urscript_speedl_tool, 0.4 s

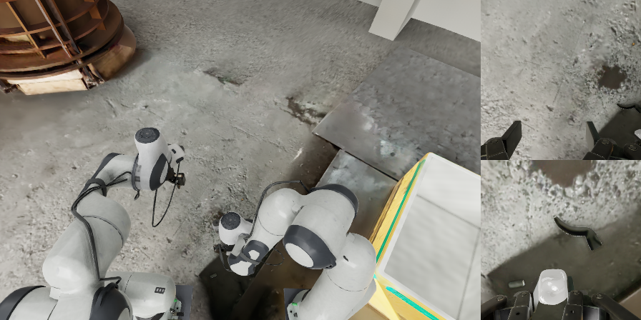R -25 1219 338, -1 100 -1, 97 2 26, 34. L -266 932 515, -2 100 8, 99 3 -11, 76. Camera 1353, 2 82 57, 100 -2 0

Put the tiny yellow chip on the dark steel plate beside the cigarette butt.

speedl(in_tool([-0.010, 0.125, -0.079, -0.01, -0.01, 0.24]), a=5) # right
rq_move(255) # right
speedl(in_tool([0.054, 0.090, 0.108, -0.01, -0.02, 0.06]), a=5) # left
rq_move(54) # left
